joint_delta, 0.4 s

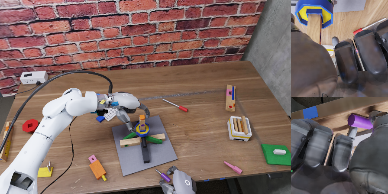R joints -84 -21 -53 -129 -38 -67 -39, 317 -62 10, 41 29 -87, -61 79 -3, 28, tips -57 -147 230, -54 -181 230, -26 -147 133, -5 -150 127, 11 -158 120. L joints 17 40 41 -82 18 -43 -41, 504 25 161, -18 -17 -97, 71 -70 -1, 73, tips -84 127 218, -84 214 217, -34 149 119, -14 153 120, 4 157 115. Camera 41 66 873, 64 -10 -76, -15 -99 0

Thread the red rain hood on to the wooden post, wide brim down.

R490480487453487471507502t500500500m500500500r500500500l500500500 L500500500500500500500502t500500500i500499500m500500500l500500500
